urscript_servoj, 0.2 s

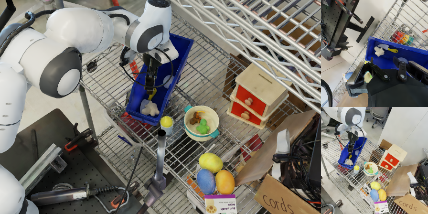R joints 15 38 -3 -96 -3 121 60, 612 125 145, -19 -11 -98, 70 69 -21, 74. Camera 84 -610 1439, 33 42 -85, 79 -61 0
servoj([0.2664, 0.6654, -0.0507, -1.6695, -0.0475, 2.1186, 1.0512])
rq_move(41)

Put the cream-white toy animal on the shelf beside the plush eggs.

servoj([0.2791, 0.7103, -0.0648, -1.6079, -0.0603, 2.0860, 1.0906])
rq_move(40)
